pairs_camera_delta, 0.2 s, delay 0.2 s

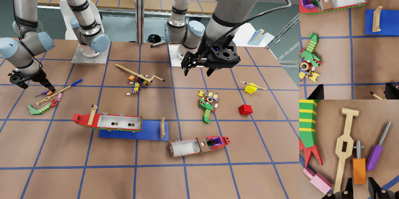R -610 -66 779, -8 49 87, -81 -55 23, 26. L 190 -100 512, -4 50 87, -100 -1 -5, 88. Camera 706, 6 -50 -86

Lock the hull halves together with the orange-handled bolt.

R: position x=-1 y=+6 z=+10 rotation rx=+0.2 ry=+0.0 rz=+0.0
